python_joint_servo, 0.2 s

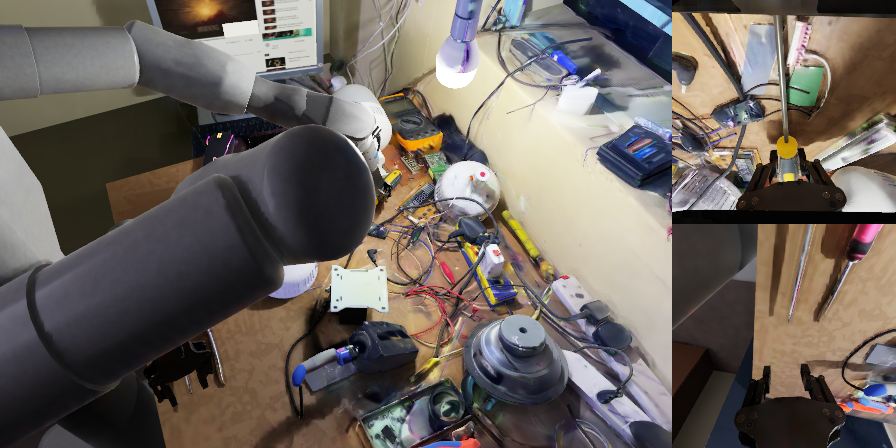R joints 106 5 -133 -127 119 56 -23, 140 -113 100, -10 -27 -96, 99 11 -13, 40. L joints -72 4 105 -33 34 -23 -50, 619 124 24, 33 10 -94, -35 94 -3, 28. Camera 207 -435 825, 30 53 -80, 87 -49 0
right.servo_j([1.846, 0.090, -2.329, -2.208, 2.073, 0.986, -0.402])
right.gripper.move(0.040)
left.servo_j([-1.255, 0.068, 1.825, -0.577, 0.588, -0.403, -0.874])
left.gripper.move(0.028)

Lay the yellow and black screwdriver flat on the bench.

right.gripper.move(0.041)
left.servo_j([-1.337, 0.130, 1.789, -0.728, 0.545, -0.379, -0.976])
left.gripper.move(0.000)
